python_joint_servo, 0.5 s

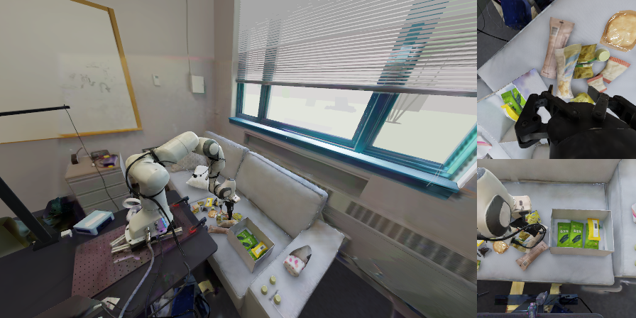R joints 11 69 -10 -108 4 169 34, 482 -36 96, -13 -15 -98, 52 83 -20, 82. Camera -73 -677 1075, 62 64 -45, 74 -67 6
arm.servo_j([0.199, 1.204, -0.181, -1.881, 0.075, 2.945, 0.594])
arm.gripper.move(0.082)

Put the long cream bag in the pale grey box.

arm.servo_j([0.215, 1.218, -0.199, -1.876, 0.081, 2.972, 0.605])
